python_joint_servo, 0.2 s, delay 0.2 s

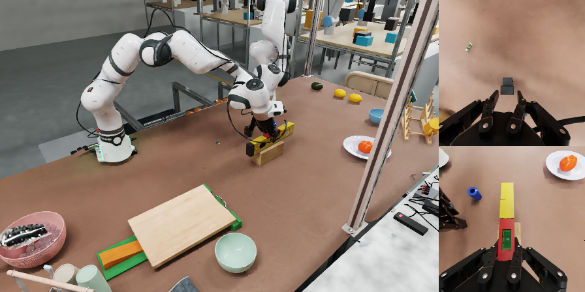R joints 49 40 1 -93 33 146 -69, 465 82 107, -3 43 -90, 100 6 -1, 33. L joints -34 14 -17 -143 -22 152 120, 266 152 58, -22 -13 -97, -50 87 0, 50. Camera 1270 -850 857, -67 51 -55, 61 79 -1
right.servo_j([0.847, 0.694, 0.012, -1.615, 0.580, 2.555, -1.209])
right.gripper.move(0.033)
left.servo_j([-0.592, 0.237, -0.289, -2.491, -0.392, 2.648, 2.094])
left.gripper.move(0.050)

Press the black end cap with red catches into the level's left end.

right.servo_j([0.846, 0.694, 0.012, -1.615, 0.581, 2.555, -1.210])
right.gripper.move(0.000)
left.servo_j([-0.604, 0.273, -0.299, -2.495, -0.407, 2.696, 2.071])
